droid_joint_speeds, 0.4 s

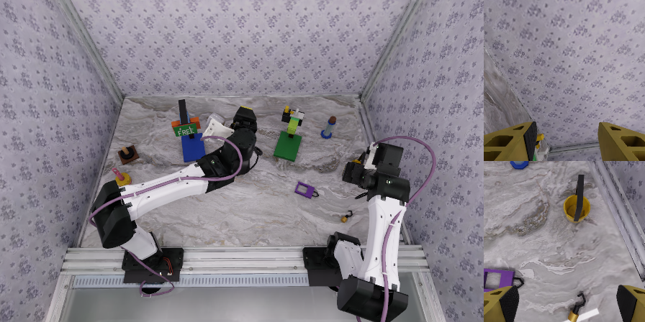R joints -19 49 55 -61 1 -1, 213 -381 205, 54 -21 -82, -34 -94 2, 70. L joints -61 90 74 6 -57 -78, 347 4 344, 99 -3 -10, 8 -35 93, 44. Camera -169 -1 957, 50 0 -86, 0 -100 -1

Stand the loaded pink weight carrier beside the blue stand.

[-0.02, -0.01, -0.01, 0.01, -0.03, 0.00, 0.24, 0.04, -0.36, -0.10, -0.37, -0.01, 0.09, 0.53]
